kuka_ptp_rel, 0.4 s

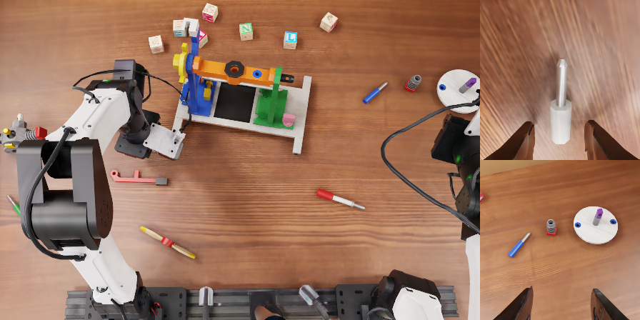R joints -18 55 49 -31 0 0, 298 -345 237, 75 -24 -61, -30 -95 0, 40. L joints -1 113 71 -49 -1 108, 346 252 18, 0 0 -100, -95 32 0, 36. Camera 37 35 886, 30 0 -95, -1 -100 -1

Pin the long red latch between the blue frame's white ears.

R: GRIP(38.8)
L: PTP_REL {A1 0.09, A2 -0.11, A3 -0.19, A4 0.06, A5 0.06, A6 -0.08}
L: GRIP(37.4)
